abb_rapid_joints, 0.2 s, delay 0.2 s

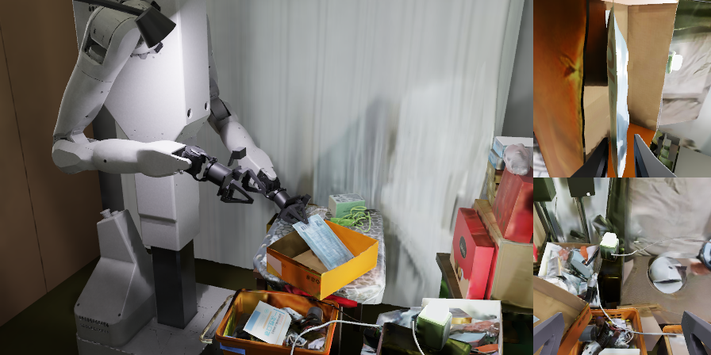R joints 32 -3 -3 126 -3 -25 0, 441 -253 358, 93 -2 -36, -2 -100 2, 89. L joints -5 32 -40 -87 118 -7 -1, 479 106 116, 78 -41 -47, 43 -20 88, 20. Torso joints -237. Base. Camera 915 -1439 875, -33 88 -34, 94 35 0
T_ROB_R: MoveAbsJ [31.7,-3.3,-3.1,125.9,-3.3,-25.4,-0.3], vmax, fine, tool0;
T_ROB_R: g_MoveTo 89.2;
T_ROB_L: MoveAbsJ [-4.6,32.1,-40.2,-87.1,117.8,-6.9,-0.9], vmax, fine, tool0;
T_ROB_L: g_MoveTo 19.7;
Set_torso [-237.0];
Set_base [0.0,0.0,0.0];

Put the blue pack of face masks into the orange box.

T_ROB_R: g_MoveTo 89.0;
T_ROB_L: MoveAbsJ [-8.2,35.6,-38.9,-93.3,118.8,-7.5,-1.1], vmax, fine, tool0;
T_ROB_L: g_MoveTo 20.2;
Set_base [0.0,0.2,0.0];
